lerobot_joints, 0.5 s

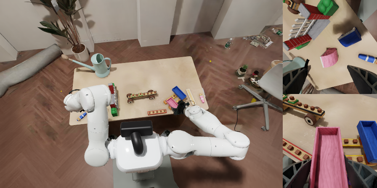R joints -11 8 -27 -117 65 12 6, 359 -304 100, 58 37 -73, 55 -84 1, 52. L joints -54 -98 129 -122 -33 -28 31, 386 345 230, 42 -5 -91, -72 58 -37, 69. Camera -138 -21 1304, 46 -1 -89, -6 -100 -2
{"right_j1.pos": -10.5, "right_j2.pos": 7.8, "right_j3.pos": -26.5, "right_j4.pos": -117.3, "right_j5.pos": 64.9, "right_j6.pos": 11.8, "right_j7.pos": 6.0, "right_grip.pos": 63, "left_j1.pos": -53.7, "left_j2.pos": -98.3, "left_j3.pos": 128.6, "left_j4.pos": -122.3, "left_j5.pos": -32.7, "left_j6.pos": -28.0, "left_j7.pos": 31.0, "left_grip.pos": 84}

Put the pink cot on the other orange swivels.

{"right_j1.pos": -10.4, "right_j2.pos": 4.7, "right_j3.pos": -26.7, "right_j4.pos": -115.9, "right_j5.pos": 66.3, "right_j6.pos": 11.7, "right_j7.pos": 4.4, "right_grip.pos": 14, "left_j1.pos": -53.7, "left_j2.pos": -98.3, "left_j3.pos": 128.6, "left_j4.pos": -122.3, "left_j5.pos": -32.7, "left_j6.pos": -28.0, "left_j7.pos": 31.0, "left_grip.pos": 84}
